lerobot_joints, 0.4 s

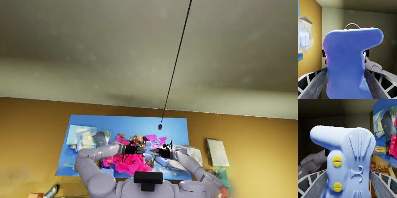R joints -82 -51 34 -70 89 42 56, 253 -9 323, 5 100 0, -9 1 -100, 57. L joints 49 -49 19 -65 -113 27 -67, 250 25 324, -4 -100 -1, 8 -1 100, 57. Camera 55 5 1532, 48 1 -88, 4 -100 1
{"right_j1.pos": -81.9, "right_j2.pos": -51.3, "right_j3.pos": 34.1, "right_j4.pos": -69.8, "right_j5.pos": 88.7, "right_j6.pos": 41.8, "right_j7.pos": 56.0, "right_grip.pos": 69, "left_j1.pos": 49.0, "left_j2.pos": -48.8, "left_j3.pos": 18.7, "left_j4.pos": -64.6, "left_j5.pos": -113.3, "left_j6.pos": 26.6, "left_j7.pos": -66.8, "left_grip.pos": 69}

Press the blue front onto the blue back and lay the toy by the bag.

{"right_j1.pos": -81.7, "right_j2.pos": -50.7, "right_j3.pos": 33.7, "right_j4.pos": -69.8, "right_j5.pos": 88.5, "right_j6.pos": 41.7, "right_j7.pos": 57.1, "right_grip.pos": 19, "left_j1.pos": 49.1, "left_j2.pos": -49.2, "left_j3.pos": 18.7, "left_j4.pos": -64.8, "left_j5.pos": -113.3, "left_j6.pos": 26.5, "left_j7.pos": -66.9, "left_grip.pos": 21}
